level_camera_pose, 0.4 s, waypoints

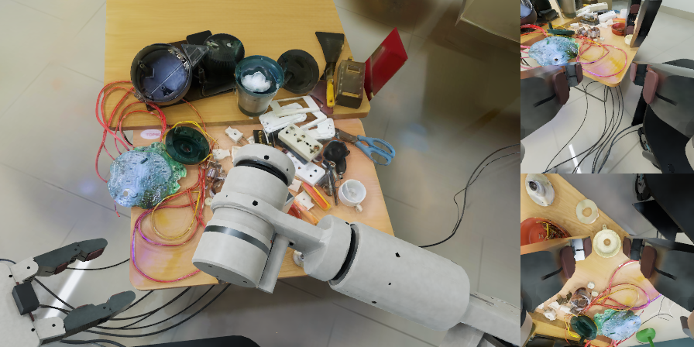R 52 793 176, 1 100 0, -76 1 -65, 68. L -192 749 135, 69 55 47, 56 0 -83, 102. Base. Camera 813, 11 90 43, 99 -12 0
R513698294501600500424501435068 L452687284569555547556500417102 B500500500

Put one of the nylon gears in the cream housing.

R513697294501600500424501435074
